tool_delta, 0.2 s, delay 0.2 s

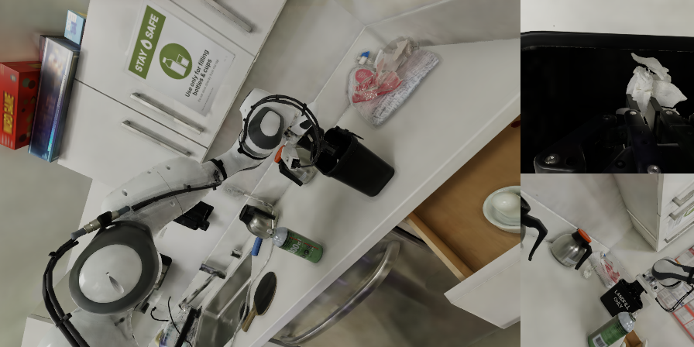R -94 360 611, 1 100 -2, -17 2 98, 14. Camera 454, -39 23 89, 51 86 0

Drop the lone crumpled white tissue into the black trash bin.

R503502531497501502536
